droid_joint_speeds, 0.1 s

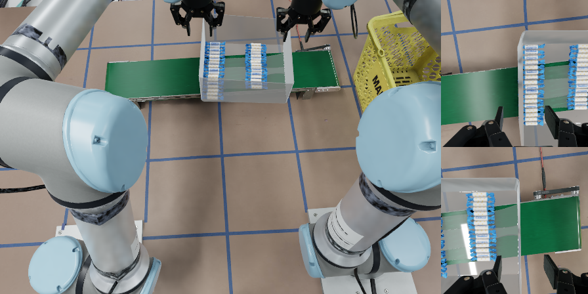R joints 91 -78 91 -104 -91 7, 569 -228 233, 0 0 -100, -11 -99 0, 60. L joints -108 -114 -73 -81 90 -12, 598 44 246, 0 0 -100, -11 -99 0, 60. Camera -38 20 897, 39 -2 -92, -6 -100 -1

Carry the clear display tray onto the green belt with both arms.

done
